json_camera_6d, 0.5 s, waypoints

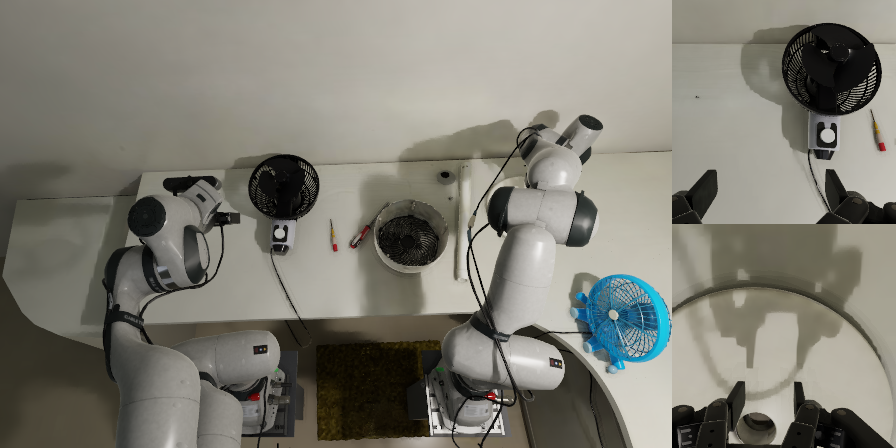R 724 -126 1412, 1 46 89, 100 -2 0, 45. L -312 -10 1018, 4 0 100, 100 -4 -4, 89. Camera 1275, -2 -46 -89
{"right": {"position": [0.724, -0.126, 1.412], "rotation": [-0.020, -0.888, 0.459, 1.000, -0.022, 0.000], "gripper": 0.045}, "left": {"position": [-0.312, -0.010, 1.018], "rotation": [-0.039, -0.999, 0.001, 0.998, -0.039, -0.040], "gripper": 0.089}}

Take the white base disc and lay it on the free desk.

{"right": {"position": [0.710, -0.066, 1.364], "rotation": [-0.026, -0.884, 0.466, 0.999, -0.034, -0.009], "gripper": 0.000}, "left": {"position": [-0.312, -0.010, 1.018], "rotation": [-0.039, -0.999, 0.001, 0.998, -0.039, -0.040], "gripper": 0.089}}
